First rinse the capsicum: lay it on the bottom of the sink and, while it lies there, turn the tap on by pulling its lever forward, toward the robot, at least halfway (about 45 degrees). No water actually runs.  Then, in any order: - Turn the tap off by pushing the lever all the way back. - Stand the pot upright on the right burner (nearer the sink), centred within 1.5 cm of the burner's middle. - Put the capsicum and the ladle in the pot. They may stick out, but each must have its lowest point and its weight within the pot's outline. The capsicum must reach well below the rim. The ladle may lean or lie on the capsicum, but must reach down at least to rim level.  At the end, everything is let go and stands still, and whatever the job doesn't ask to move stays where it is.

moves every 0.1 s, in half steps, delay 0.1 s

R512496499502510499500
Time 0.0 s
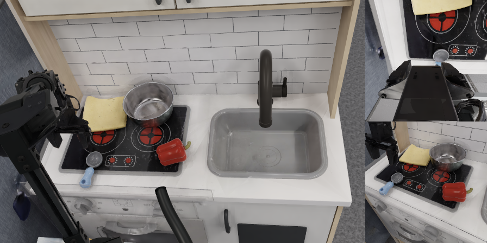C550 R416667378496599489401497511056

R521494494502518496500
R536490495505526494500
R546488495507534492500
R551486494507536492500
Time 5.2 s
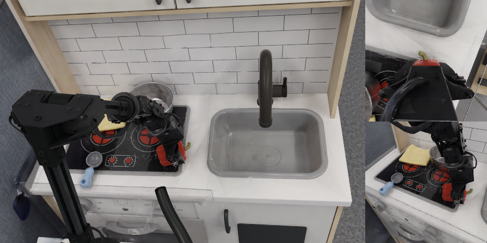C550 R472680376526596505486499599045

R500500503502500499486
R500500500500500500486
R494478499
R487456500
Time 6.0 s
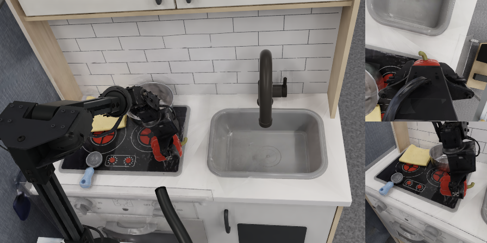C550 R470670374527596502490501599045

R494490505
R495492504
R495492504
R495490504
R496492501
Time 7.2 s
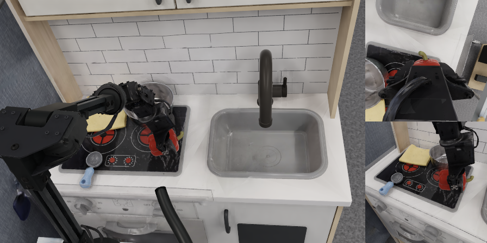C550 R470667375527596504486499599045

R543504507
R556514501500508500490
R568516507500504497490
R582518509502506496490
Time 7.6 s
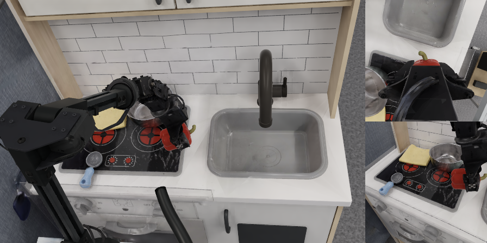C550 R478667377529596505484500599045

R580524507
R581528504500506497490
R581530504500506497490
R574542505
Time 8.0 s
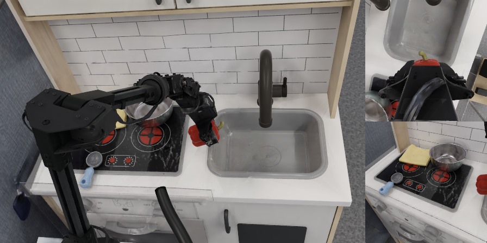C550 R492670380531595506485499599045

R567554502500504497490
R561558501
R549566498
R538568497499504498490
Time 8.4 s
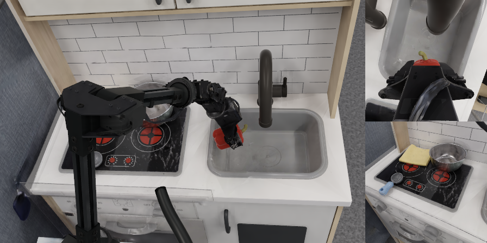C550 R504679383533594507485498599045

R526564495
R522552496
R516532495
R515528496
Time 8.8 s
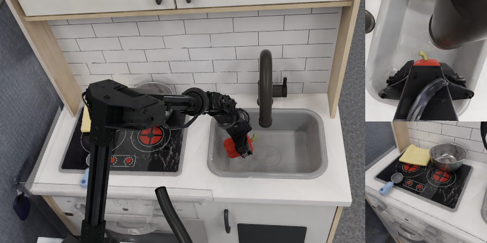C550 R507688383534594505484500599045

R516530495
R514530492
R512526493
R514522495
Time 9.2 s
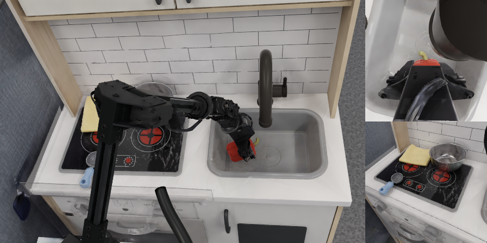C550 R509692383534594505484500599045

R514522495
R514524495
R512524493
R510518493
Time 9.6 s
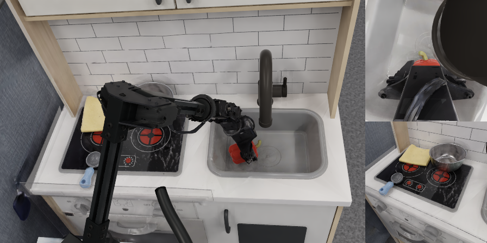C550 R510695383534594505484500599045

R508510494
R508508494
R508508494
R508508494
R508508494
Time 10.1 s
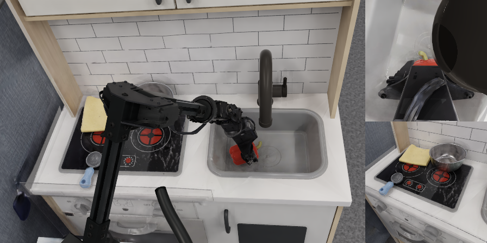C550 R510695383534594505484500599045

R504506495
R502504499
R500502497
hold
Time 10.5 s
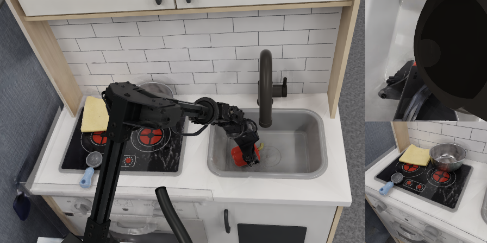C550 R511696383534594505486500599045

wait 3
R500502500500500500514
R500502500500500500512
R500500500500500500509
hold
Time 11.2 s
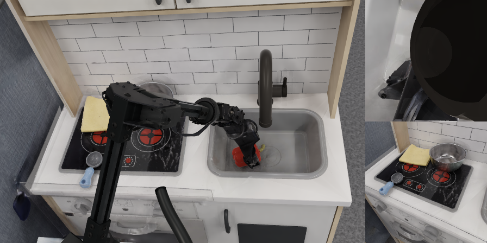C550 R511696383534594505486499599054

hold
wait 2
R492474499
R480448497
R474420499
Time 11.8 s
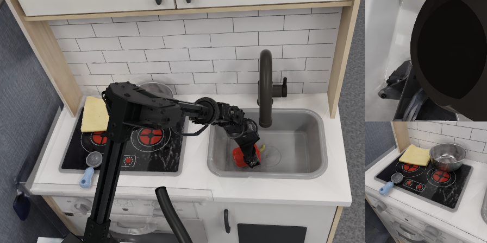C550 R511693382534594506487499599055

R468408501498498501500
R472394499501500504500
R473384500502500506500
R481376502503498508500
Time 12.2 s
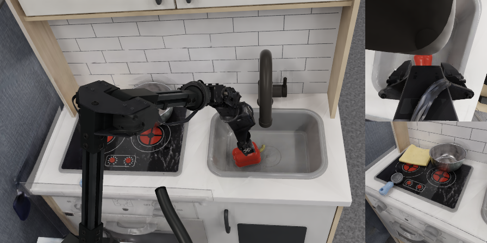C550 R507674380531595503490500600055

R488376501503498508500
R501374504504502509500
R510374503506502511500
R525382504508502514500
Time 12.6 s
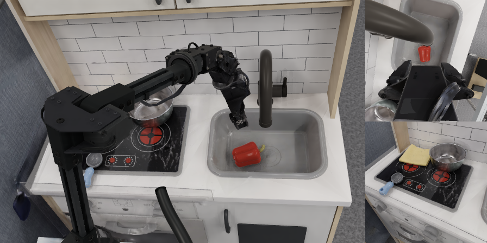C550 R505654381525597504489499599055

R540388500509504516500
R556422505509506516492
R563460510510506517492
R566484511507504520495
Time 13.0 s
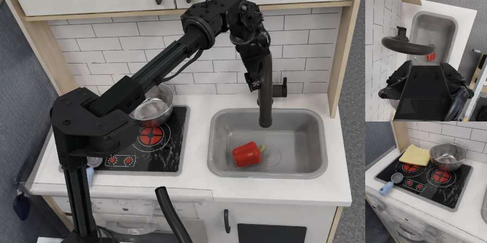C550 R514633382516598511492490599050

R564506515512504519492
R562526523518504517492
R557538522518502517495
R545548526522502516500
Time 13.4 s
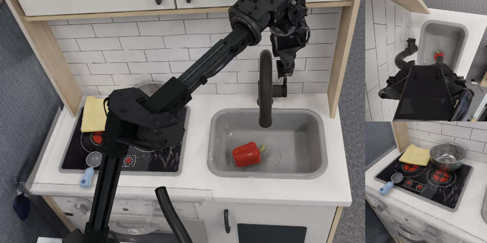C550 R526633387506597522498478598041

R531558531526502515500
R519546526520502510500
R510546527523500508495
R508554537532500506495
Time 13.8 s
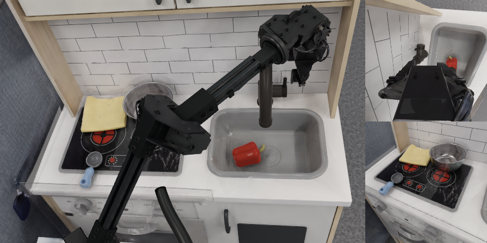C550 R533642393500592538502462592040

R500544520520500507500
R495542516518500507500
R497538522524502505500
R494540519522502506500
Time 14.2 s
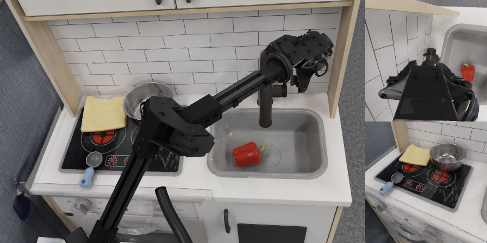C550 R534650399498584555504446584037

R494524512512500503500
R494522509508500504500
R496522511512500503500
R494524509512500503500
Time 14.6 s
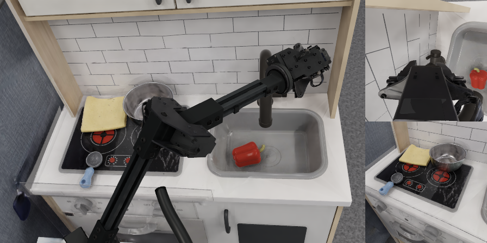C550 R533655402497577563506437577037

R495522506510500503500
R498516507507500502500
R498514507507498502500
R496516508508498501500
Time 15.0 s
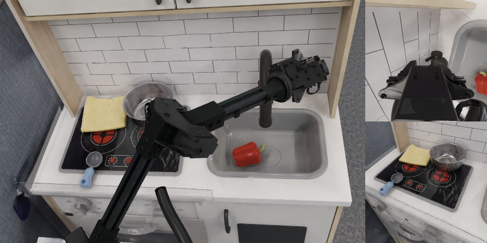C550 R533658404496573568507432573037

R495516506508500501500
R497512502
R496508501
R496502501
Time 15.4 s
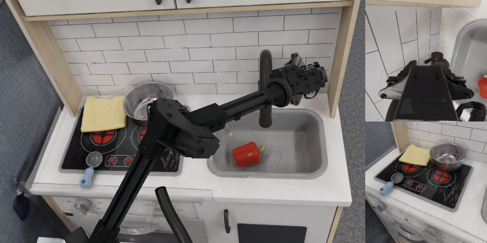C550 R533661405496571571508430571037

R497502502
hold
R496502501
hold
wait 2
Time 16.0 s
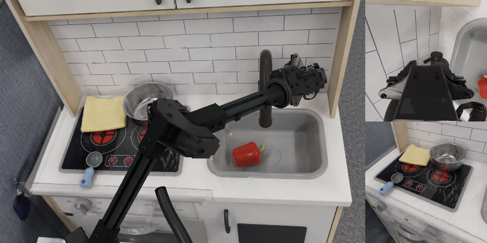C550 R532661405495570571508429570037

hold
R496506518
R491514534
R486526538
R490530533
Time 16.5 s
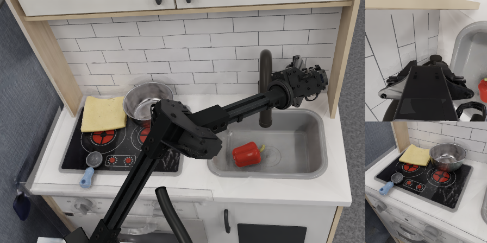C550 R534663406497570571509429570037

R485528514501498502491
R489530488500498503491
R494526475498498501490
R495520474500498500493
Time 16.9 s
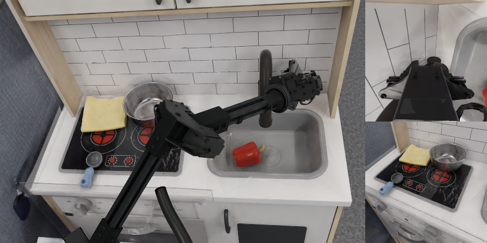C550 R532668408496569572509428569028

R492522476
R496522481
R497522482495500504495
R500518483496500501495
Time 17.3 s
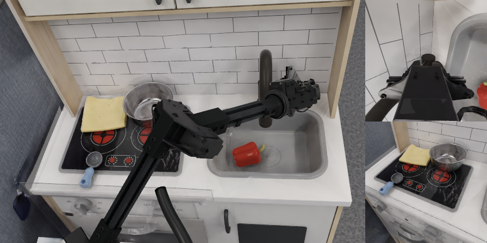C550 R530670406495568573507428569022

R500520483
R501516482
R501514482
R500514480
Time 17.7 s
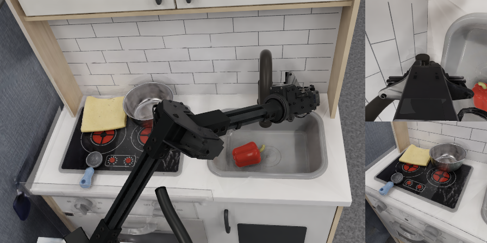C550 R530672404495569572507428569020

R502512483
R504508489
R503506490
R503504490
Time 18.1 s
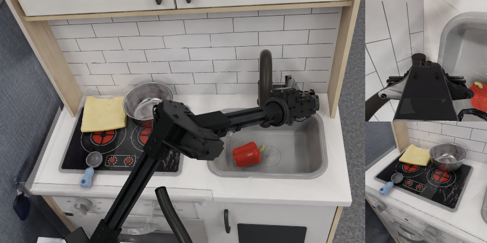C550 R530673403494569572507428569020

R503506490
R503504490
R502504493
R502502496
